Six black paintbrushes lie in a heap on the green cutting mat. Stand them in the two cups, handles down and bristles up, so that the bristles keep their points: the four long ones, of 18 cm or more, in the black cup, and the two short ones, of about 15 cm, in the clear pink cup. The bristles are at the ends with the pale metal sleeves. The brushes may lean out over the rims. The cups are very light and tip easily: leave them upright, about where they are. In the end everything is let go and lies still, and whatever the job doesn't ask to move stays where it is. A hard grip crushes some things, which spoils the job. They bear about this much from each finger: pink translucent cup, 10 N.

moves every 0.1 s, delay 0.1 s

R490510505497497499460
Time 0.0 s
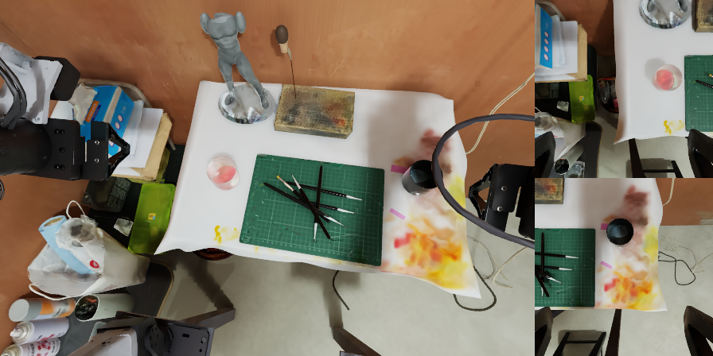C568 R573585279505590543599502484098 L436582300506588547599501486098

R479519510494495498460
R471527513492493497460
R472529515491494496460
R476529516491496495466
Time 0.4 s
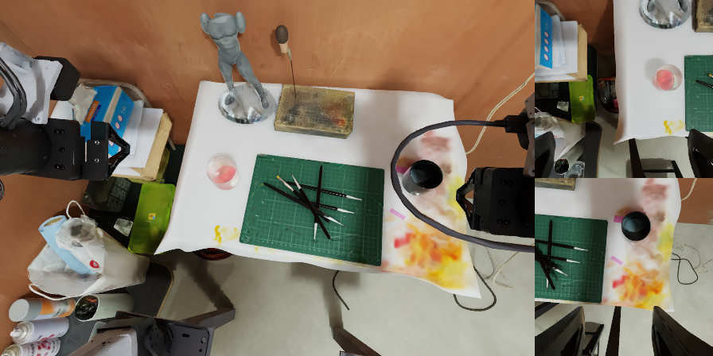C568 R565591282502593537600501493042 L436582300506588547599501486098

R477528517492496495485
R476528516492496495500
R475528516492496495500
R475528516492496495500
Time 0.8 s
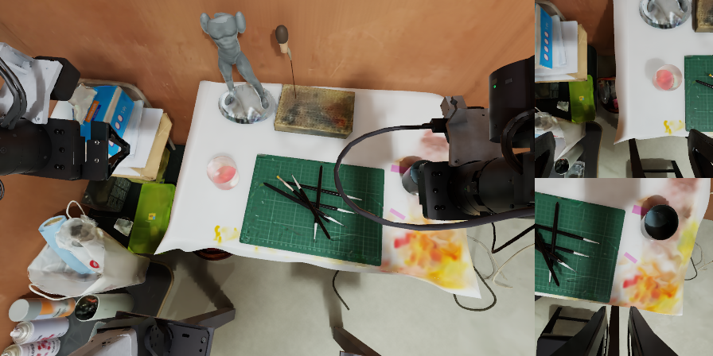C568 R555600286502596528600497503018 L436582300506588547599501486098

R475529516492495496500
R475530515491495496500
R474529514491495496500
R473529514492494496500
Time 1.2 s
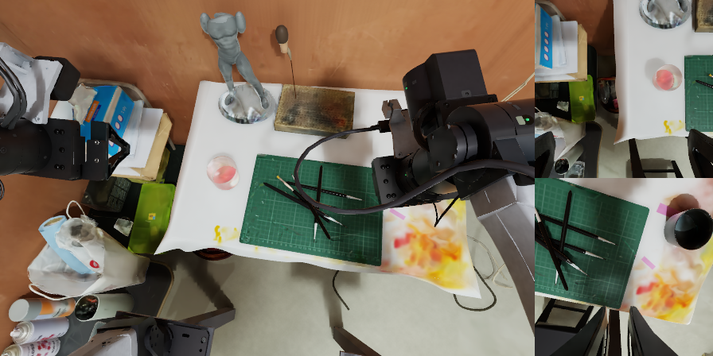C568 R545610291503598518599495511018 L436582300506588547599501486098

R473526515492494497500
R473523517493494497500
R472522518494493498500
R471523517493493498500
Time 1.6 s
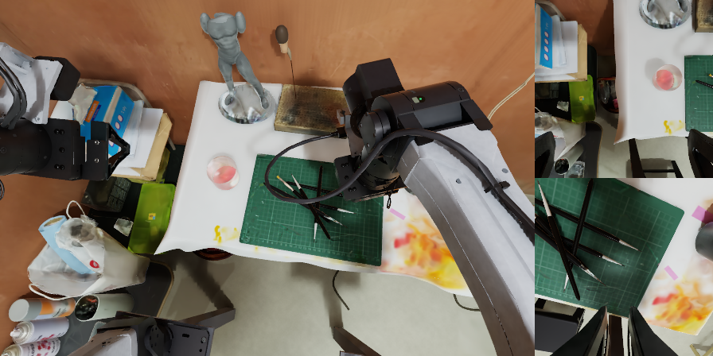C568 R535620295505600508598494521018 L436582300506588547599501486098

R471524515492493498500
R471524515492493499500
R470525513491492499500
R472523511491492500500
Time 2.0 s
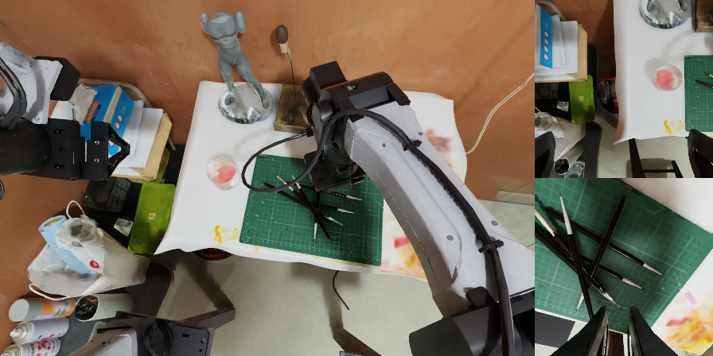C568 R525629302506600501595494529018 L436582300506588547599501486098

R479515506492494500500
R483513500491495500500
R486510498492495500500
R486510498492494500500
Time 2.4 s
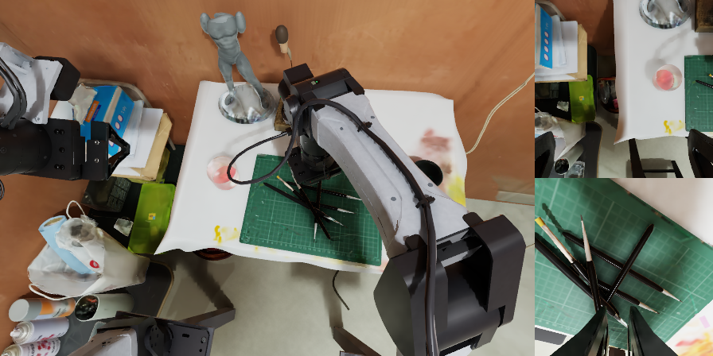C568 R518635306506600497594495534018 L436582300506588547599501486098

R487511496491494500500
R489509495492495500500
R492507495492496500500
R493505494493496500500
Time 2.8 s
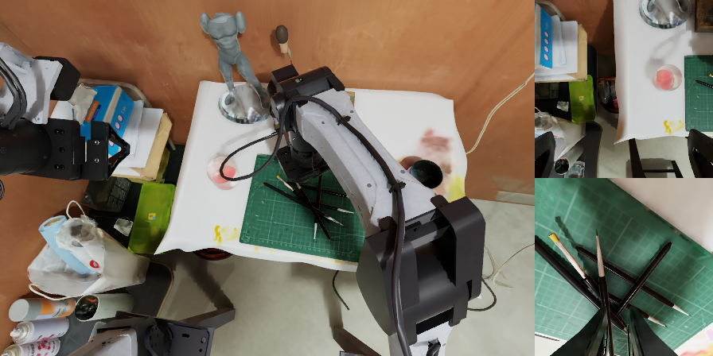C568 R514639308506600494593497538018 L436582300506588547599501486098

R493505494493496500500
R493506494493496500500
R493506493493496500500
R495504493493497500500
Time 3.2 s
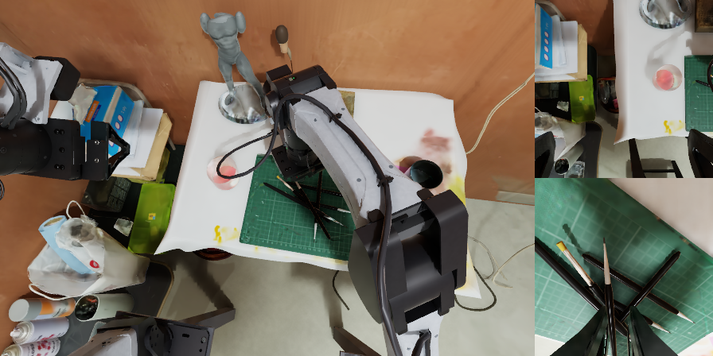C568 R512640309506599492592498540018 L436582300506588547599501486098

R498502491494497500500
R499501491495498500500
R500500491495498499500
R500500491495498499500
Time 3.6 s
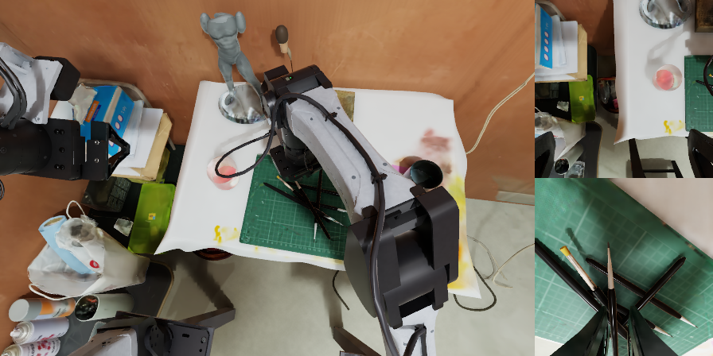C568 R512641310506599491591498540018 L436582300506588547599501486098

R500500491495498499500
R499501492496498500500
R499501495497499500500
R500501497
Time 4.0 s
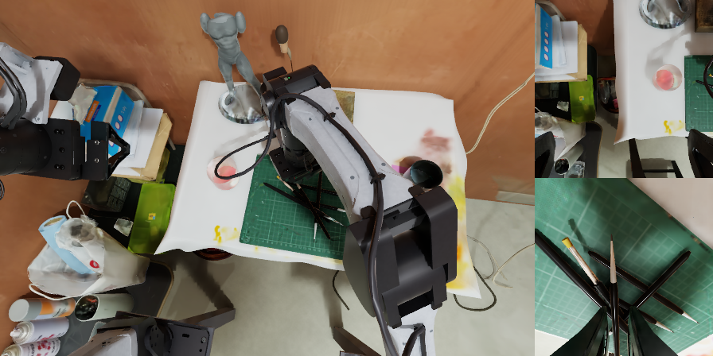C568 R512641308506599488591499542018 L436582300506588547599501486098

hold
hold
hold
hold
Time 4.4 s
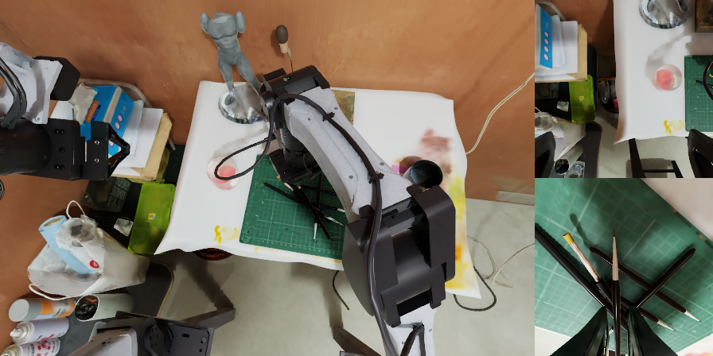C568 R512641307507599486591500542018 L436582300506588547599501486098

R500509500500500500495
R500516500500500500495
R500522499
R500523499
R499520501
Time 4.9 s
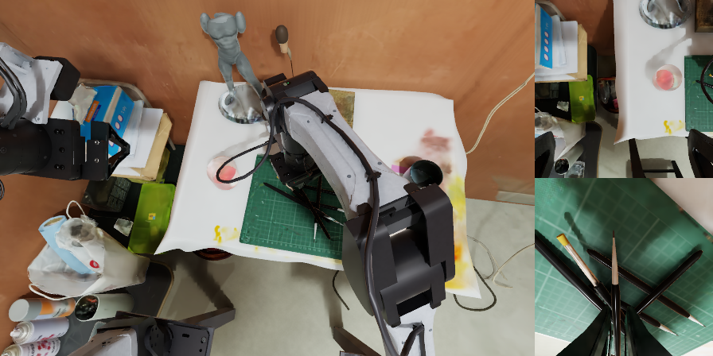C568 R512644306507599485591500542013 L436582300506588547599501486098

R499514502
R499513502
R500513500
R500513499
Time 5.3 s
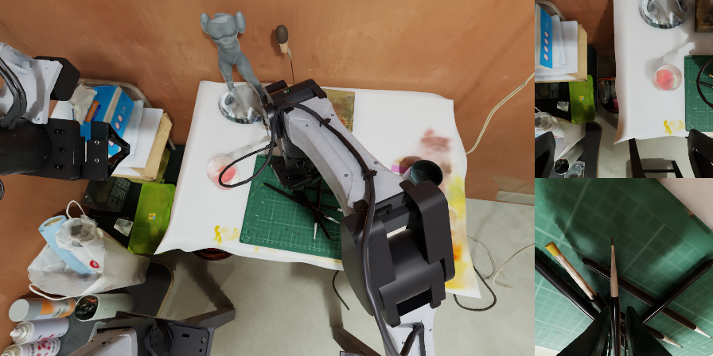C568 R512648306507599486591500542013 L436582300506588547599501486098

R501513498
R500512499
R500509500
R499504501
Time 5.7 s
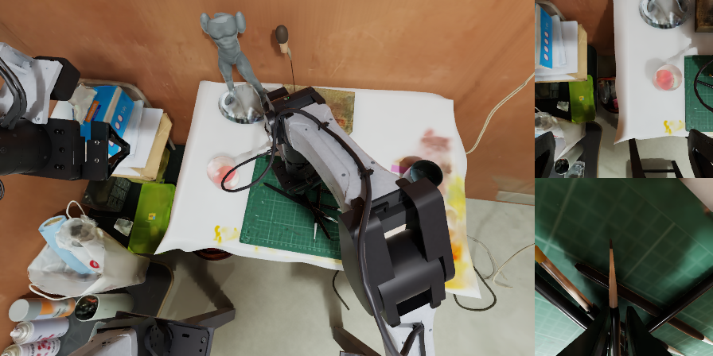C568 R512651305507599485591500542013 L436582300506588547599501486098

R499502501
R500502500
hold
hold
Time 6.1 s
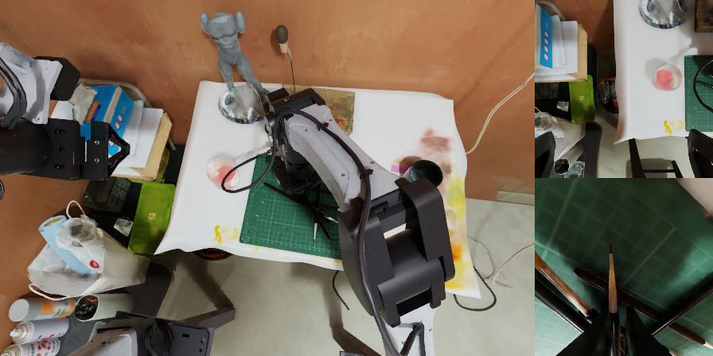C568 R512652305507599485591500542013 L436582300506588547599501486098

hold
R499498502
R499497502
R499496502
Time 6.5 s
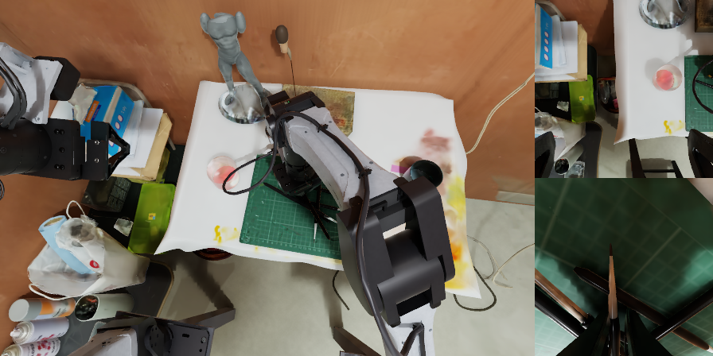C568 R512653305507599485591500542013 L436582300506588547599501486098

R499496501
R500496500
R500496500
R500496501501499501486
R500496501501499501486
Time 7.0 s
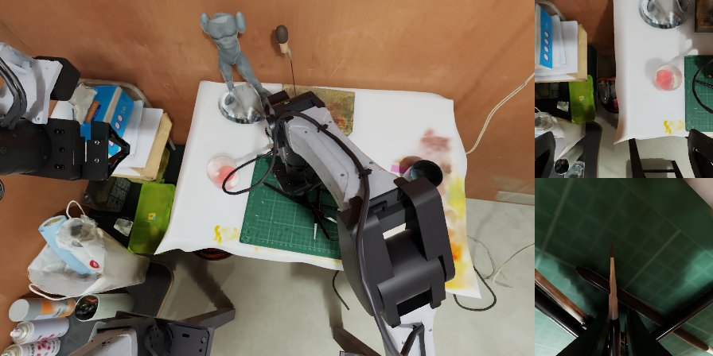C568 R512653305507599486591500542009 L436582300506588547599501486098

R500498500
hold
hold
R500491500
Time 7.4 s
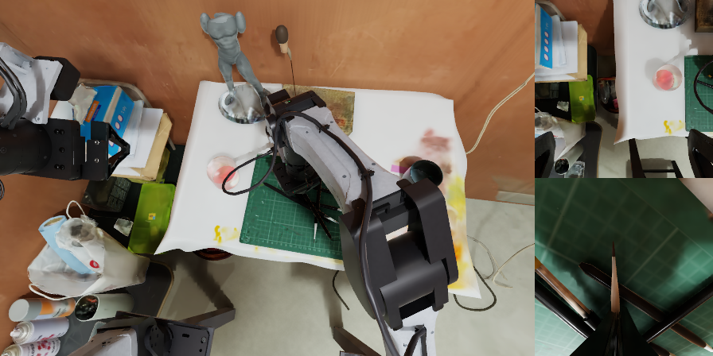C568 R512652305506599487590500543004 L436582300506588547599501486098

R500480501
R504468502502499503497
R509458504504497506497
R517458505507494509497
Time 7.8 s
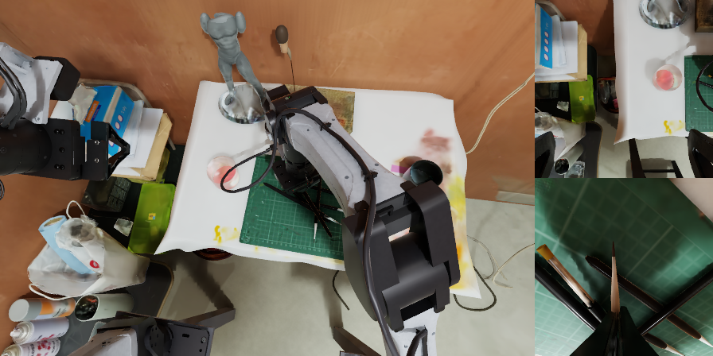C568 R512648306505599488590501544004 L436582300506588547599501486098

R525462509508492512497
R532471510510490514497
R532479512511488515497
R530482514513486516497
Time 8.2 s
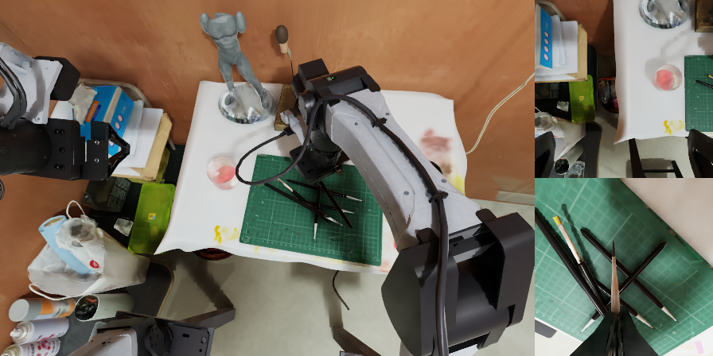C568 R520635307493600497587507549004 L436582300506588547599501486098

R526480518515485517497
R525479520517484517497
R525478520518484517497
R524478519519484517497
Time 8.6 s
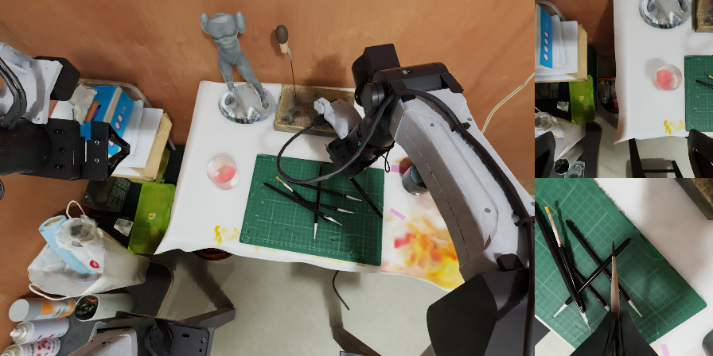C568 R532628311478597508579513560004 L436582300506588547599501486098

R524477519520484517497
R523476519520484516497
R523475518521485516497
R523474518522485516497
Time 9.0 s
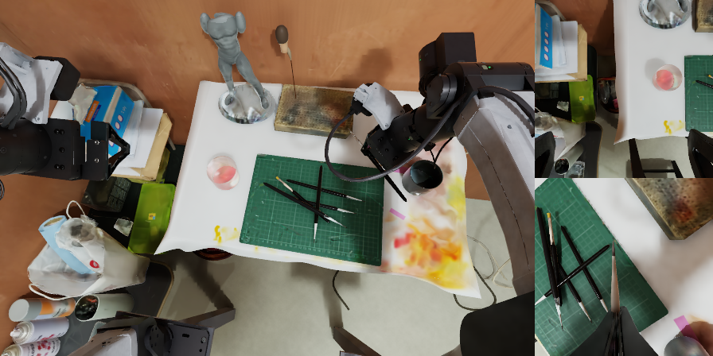C568 R542622315463590521570513570004 L436582300506588547599501486098

R524471520523485516497
R524468521525486515497
R524467522525486515497
R513480515517489512497
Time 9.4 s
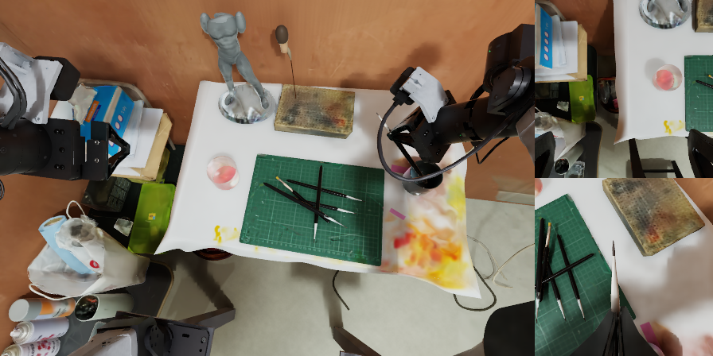C568 R553614319449579534561505579004 L436582300506588547599501486098

R504493511510492509497
R496503506503494507497
R494505505500496506497
R496507505499498505497
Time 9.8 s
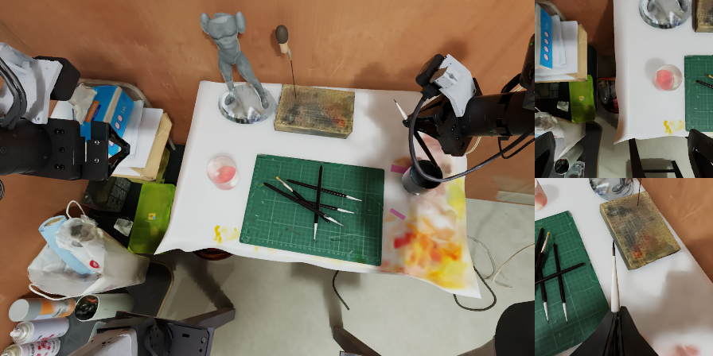C568 R556609321443571540556498583004 L436582300506588547599501486098

R497507505499499504497
R498505505499499503497
R499502504
R500499503
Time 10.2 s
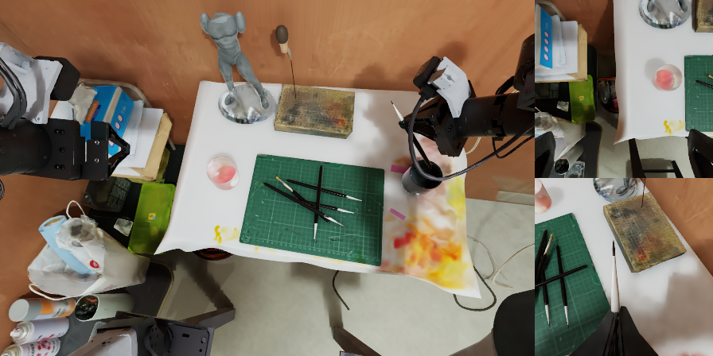C568 R556611322440570539554501584004 L436582300506588547599501486098

hold
hold
hold
hold
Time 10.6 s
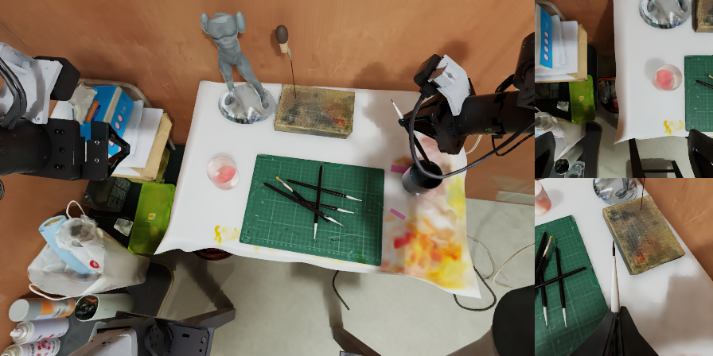C568 R555611323439569539554500584004 L436582301506588547599501486098

R506514499
R511528498
R510530498
R512534496
R513531498
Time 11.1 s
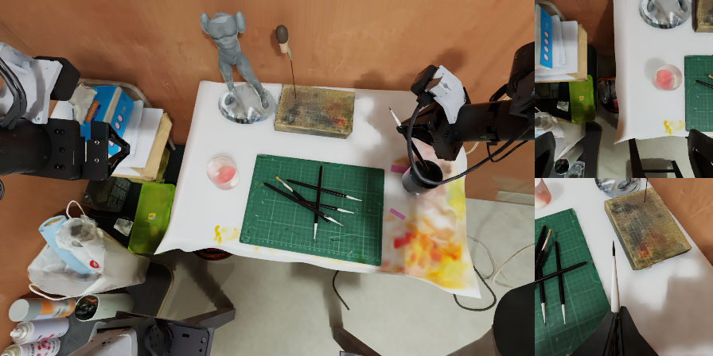C568 R556616322438569537553502585004 L436582301506588547599501486098

R511527497
R510525497
R509522497
R508521496
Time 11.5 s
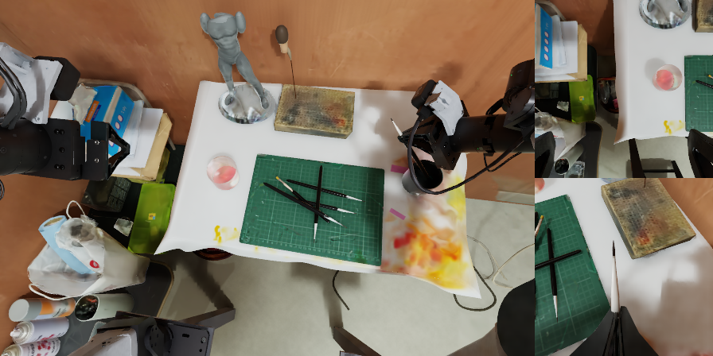C568 R559623321439570538553501585004 L436582301506588547599501486098

R507517496
R505516496
R505515496
R505516495
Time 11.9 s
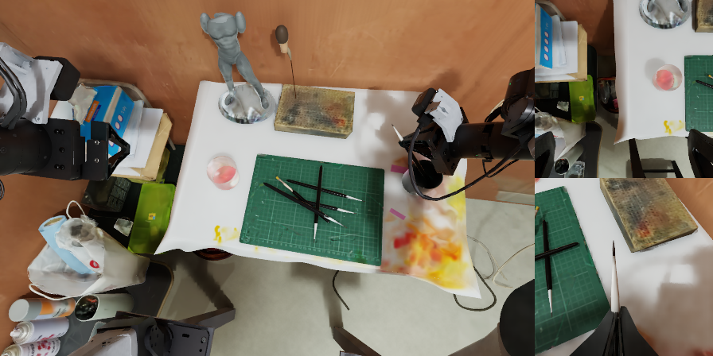C568 R560626320439569538553500585004 L436582301506588547599501486098

R505515495
R504514495
R504513494
R503512495499501500514
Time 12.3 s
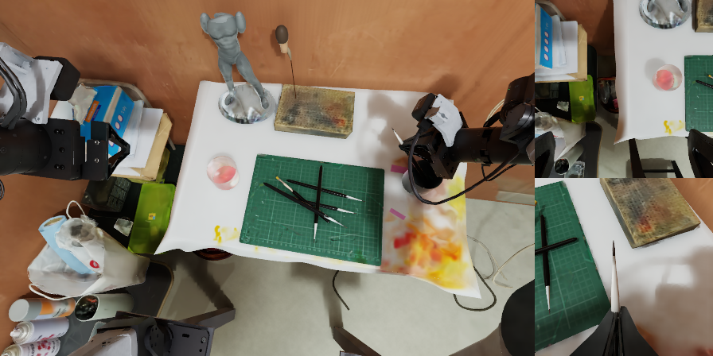C568 R561628320439569538553500585004 L436582301506588547599501486098

R503510495499501500514
R503508497499501500511
R503507497
R502507496
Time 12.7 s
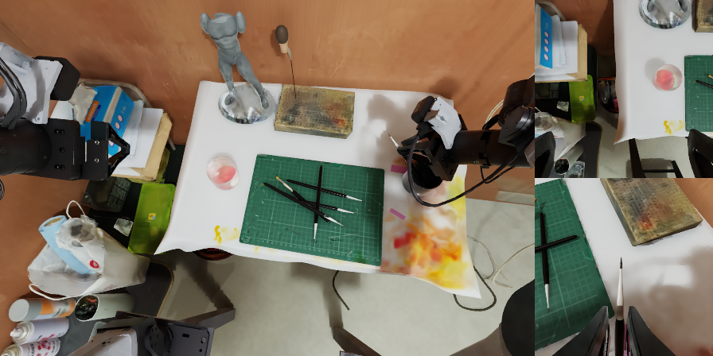C568 R561629319439569538553500585016 L436582301506588547599501486098

R502507496
R502506497
R502503498
hold
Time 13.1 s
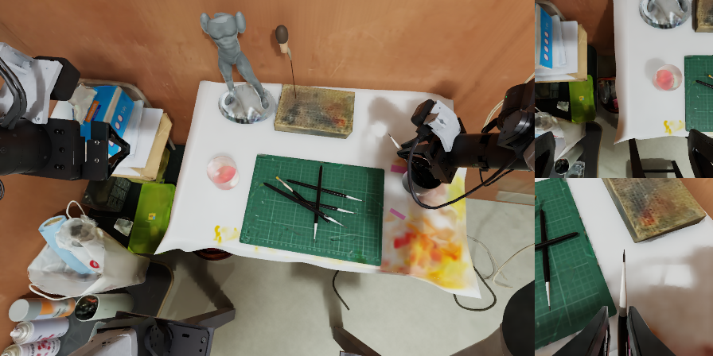C568 R561631318439569538554501584016 L436582301506588547599501486098

hold
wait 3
R500490493499500498500
R500480486498500496500
R490478478495500491500
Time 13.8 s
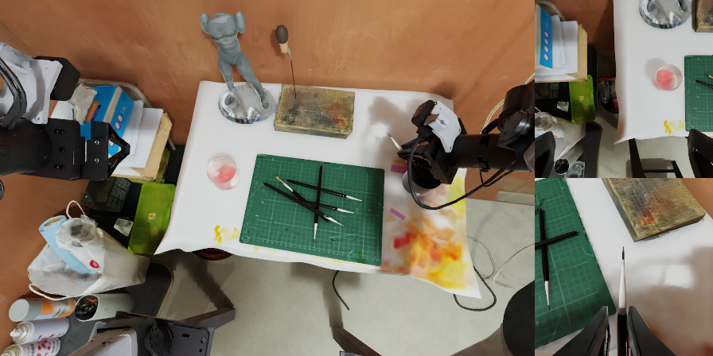C568 R562631318439570538554501584016 L436582301506588547599501486098

R479477471494500487500
R469484468492500484500
R462495469489501484500
R470503475489503485500
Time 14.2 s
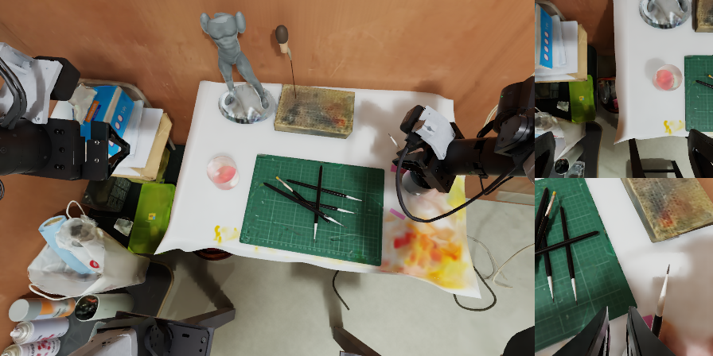C568 R554625310446577534551498586016 L436582301506588547599501486098

R475510477489505485500
R477512478490505484500
R477512480492505484500
R475511482494505484500
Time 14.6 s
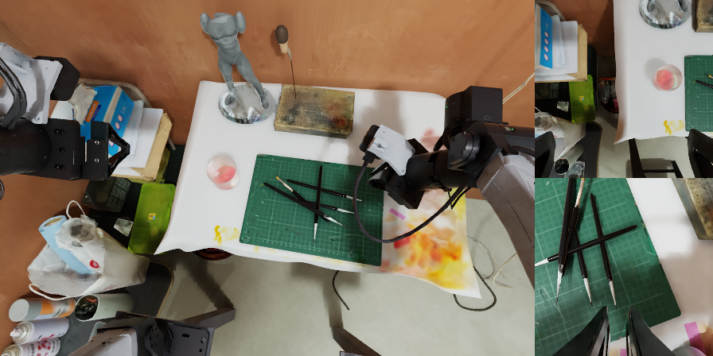C568 R543630301455586522550503587016 L436582301506588547599501486098

R476511483495505483500
R478510485496506484500
R488505492498506487500
R492502495499506489500
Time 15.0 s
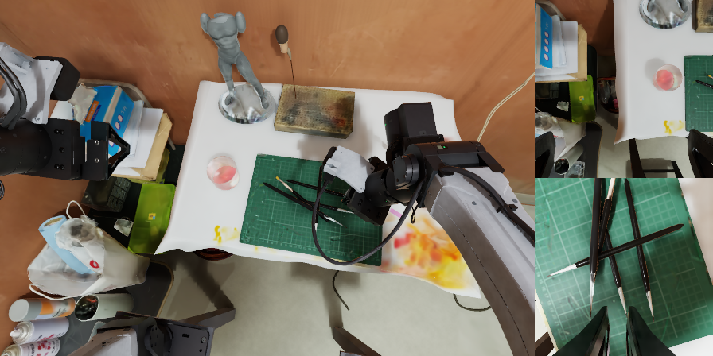C568 R532635294466593514548504587016 L436582301506588547599501486098

R493501496500506490500
R492502495500505491500
R491501494500504492500
R494499497501504493500
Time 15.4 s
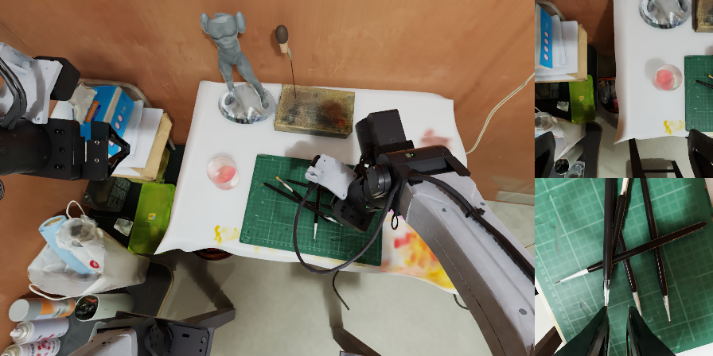C568 R528637291474596511550504586016 L436582301506588547599501486098

R497498499501504493500
R497499499501503494500
R497499498501503494500
R496500498500503494500
